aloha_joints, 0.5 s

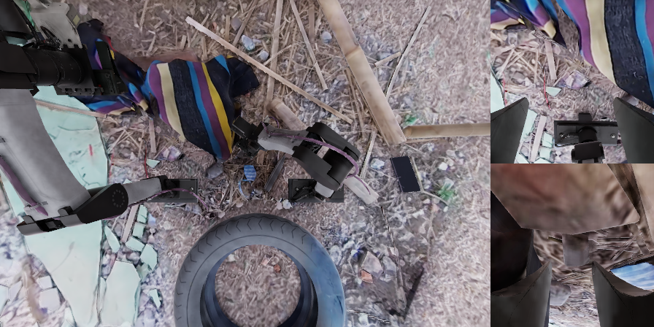R joints 54 114 55 -23 -3 95, 167 5 40, 4 15 -99, -66 -74 -14, 41. L joints 12 85 111 -87 5 10, 277 350 408, 49 1 -87, 1 -100 -1, 87. Camera 53 3 854, 7 -1 -100, 0 -100 1
[0.207, 1.484, 1.930, -1.510, 0.085, 0.179, 1.00, 0.946, 1.995, 0.965, -0.394, -0.052, 1.666, 0.47]

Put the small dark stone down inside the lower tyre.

[0.207, 1.484, 1.930, -1.510, 0.085, 0.179, 1.00, 0.944, 2.043, 0.949, -0.333, -0.060, 1.666, 0.47]
